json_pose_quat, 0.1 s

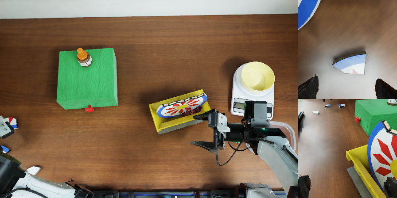R 211 -98 135, 16 94 -30, 99 -17 -1, 75. L 179 581 54, 2 4 -100, -72 -69 -4, 65. Camera 28 40 906, 35 1 -94, -1 -100 -1
{"right": {"position": [0.211, -0.098, 0.135], "rotation": [0.383, -0.617, -0.520, -0.449], "gripper": 0.075}, "left": {"position": [0.179, 0.581, 0.054], "rotation": [0.021, -0.920, 0.392, 0.000], "gripper": 0.065}}

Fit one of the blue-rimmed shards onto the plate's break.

{"right": {"gripper": 0.076}, "left": {"position": [0.178, 0.583, 0.040], "rotation": [0.011, -0.922, 0.388, 0.008], "gripper": 0.066}}
